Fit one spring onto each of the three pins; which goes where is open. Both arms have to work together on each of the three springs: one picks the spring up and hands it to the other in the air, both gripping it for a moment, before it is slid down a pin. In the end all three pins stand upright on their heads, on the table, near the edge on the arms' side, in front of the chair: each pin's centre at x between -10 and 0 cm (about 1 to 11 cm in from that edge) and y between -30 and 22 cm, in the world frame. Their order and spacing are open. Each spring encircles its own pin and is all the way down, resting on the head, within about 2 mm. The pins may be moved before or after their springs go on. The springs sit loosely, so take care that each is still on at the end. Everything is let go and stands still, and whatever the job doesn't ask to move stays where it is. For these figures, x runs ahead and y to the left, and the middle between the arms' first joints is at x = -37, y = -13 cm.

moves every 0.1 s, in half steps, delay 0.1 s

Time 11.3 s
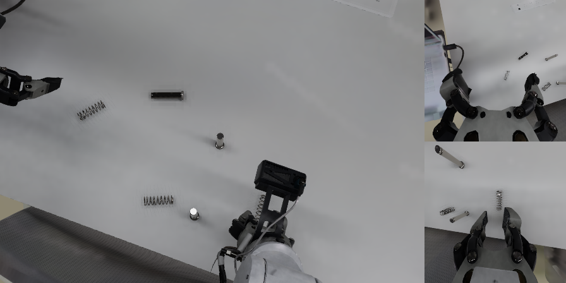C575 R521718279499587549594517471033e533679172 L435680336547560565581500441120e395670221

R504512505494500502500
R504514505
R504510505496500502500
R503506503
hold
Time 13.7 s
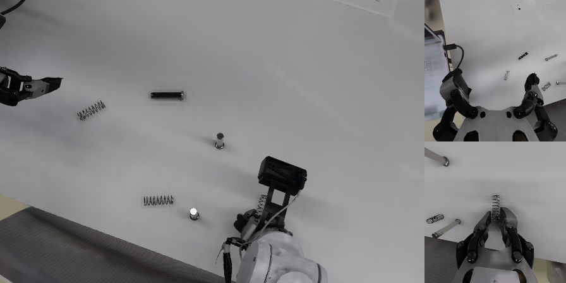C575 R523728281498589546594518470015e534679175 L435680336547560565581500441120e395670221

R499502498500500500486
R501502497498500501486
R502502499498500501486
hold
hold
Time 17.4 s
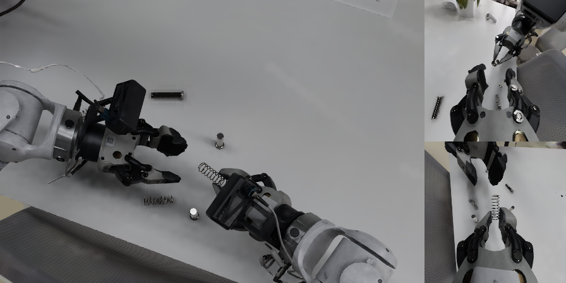C575 R503699292429541557555482582015e567671178 L492691295596521481486477404040e381654251

R490488507512486497490e531482526 L496502500
R494494502506492498490
R496496500
R495496498
R496496500
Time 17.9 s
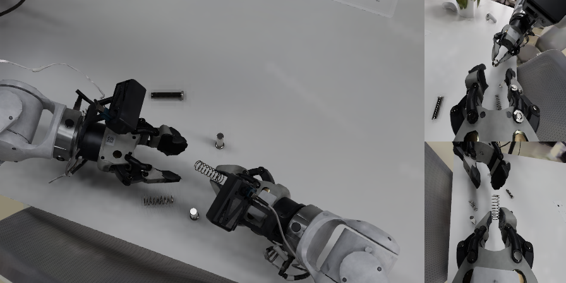C575 R502698293426539555550478583015e570669182 L492691295596522481486478404040e380651253

R496496500
R495496498
R496496500
R496496500
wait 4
L514504498502500504500
L524506496
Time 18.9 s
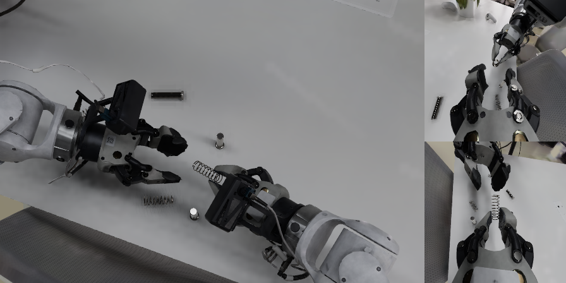C575 R502698292426539555550478584015e570669182 L492692295596523481486478403040e380651254

L525502493502502504500
L522504495e505486522
L518502497e501482523
L513506494502502504500
L514506496500500504500
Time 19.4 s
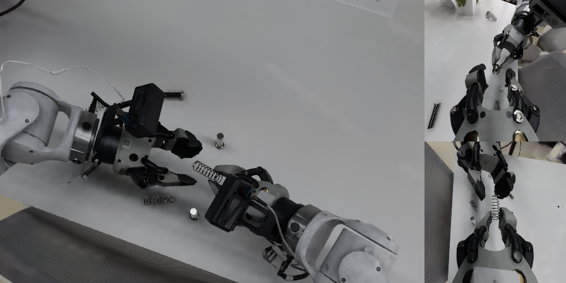C575 R502698292426539555550478584015e570669182 L497692294595525481486478403040e382649257

L514504496
L512502497501500502500
L508502499501500502488e500486515
L507502497501502502488e501484517
L503502497501502502465
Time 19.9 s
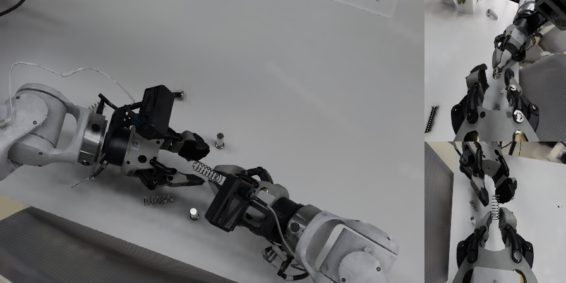C575 R502698292426539555550478584015e570669182 L500693294594527481487478403030e383648259

L502502499500500500470
L500502500500500500485
L500502500500500500485
L498502501500500500485
hold
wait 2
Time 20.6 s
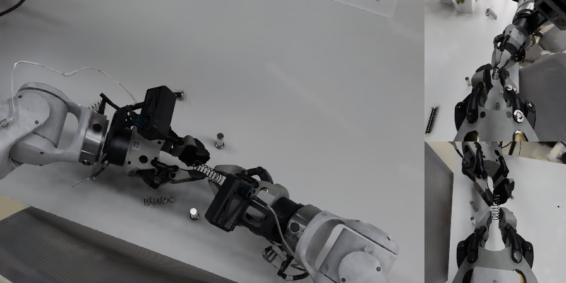C575 R502698293426539555550478584015e570669182 L500693294594527481486478403016e383648260

hold
R502500499500500500526
R502500499500500500526
R500500500500500500520
R500502500
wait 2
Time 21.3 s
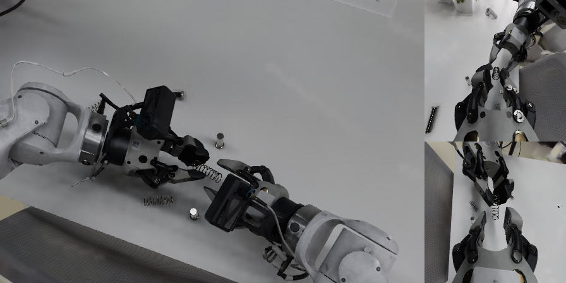C575 R502698292426539555550478584039e571668181 L500693294594527481487478403016e382647260

hold
R523490483
R547478467
R538484477
R533498481494500496500e535474491 L474506485508498508490
R539504479486500497500e543468494 L449512472514496513490e441460484
R549506481485500496500 L439514465515496515490e437454479
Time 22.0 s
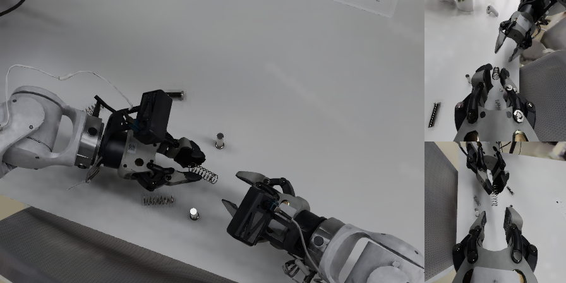C575 R510695287426541553550481585039e577664177 L497694293594531484489482402016e379646259

R541510484485500496500 L442514462514496513490
R535514491487500495500 L445514463514496513490
R531512495488500497500e526476510 L452512469513496510490
R524510496489500496500e526474510 L463508475510498509490
R519508498494500496500 L477506482505500507490
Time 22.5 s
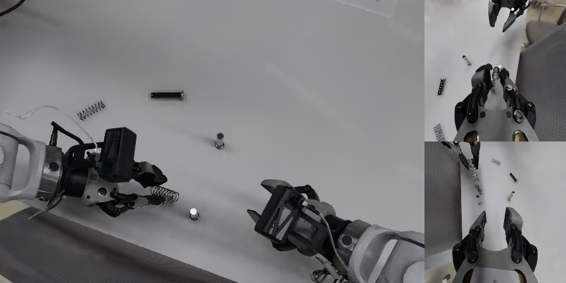C575 R519698283427551546549491587039e584658177 L482698285590544493495495400016e366635253

R516508497493500499500 L486512488504500505490
R517510495490500498500 L492518491
R518510497492502497500e518480507 L493518490501498502490
R516506497493500499500e519478509 L494516492503498503490
R515508495492500497500 L494514492
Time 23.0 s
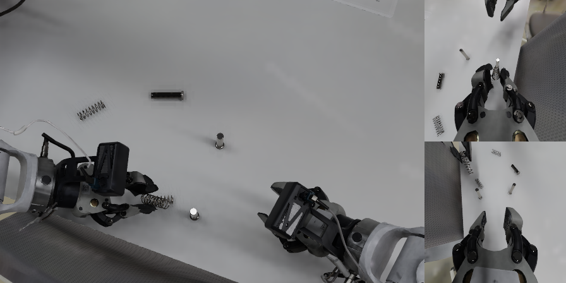C575 R523700282428554543549497587039e587655179 L480701283588547496496499400016e364634251

R514506498494500496500 L496514491
R512506497495500498500 L495514493501500502490
R513506499 L496514495502498504490
R508504499e511486506 L498508496
Re511486506 L498504496
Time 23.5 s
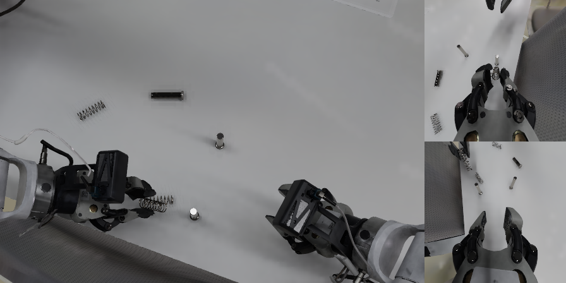C575 R525702281428557541549499587039e589653180 L479704282588548497497500400016e363634250

L499502498
hold
hold
L518502497503500503490
L537502495507496506490
L549498492
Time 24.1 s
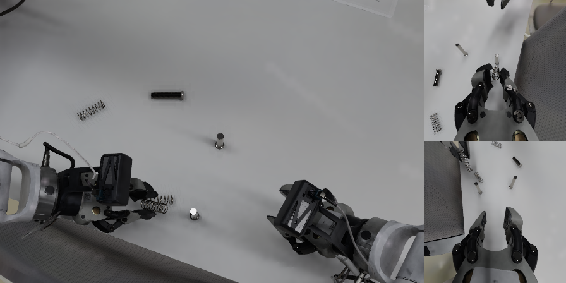C575 R526702281429557541549499587039e590651180 L482705282586551500499502400016e365636251

L547500493
L537504499
L527506501
L519506503
L516504502
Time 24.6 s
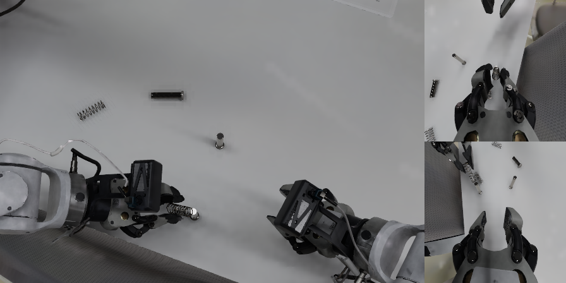C575 R526702281429557541549499587039e590651180 L491706280586550500498502400016e369641252

L512504502
L509504500
L508500503502500514490
L510496502503500532490
L518488501502502536490
